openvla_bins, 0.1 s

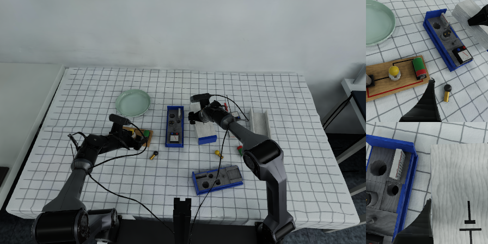R 87 -21 1041, -11 10 99, 98 -16 12, 82. L -180 57 879, 47 -8 88, 86 25 -44, 69. Camera 928, 1 -56 -83

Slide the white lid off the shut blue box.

129 128 133 128 127 128 180 123 133 124 135 126 133 179
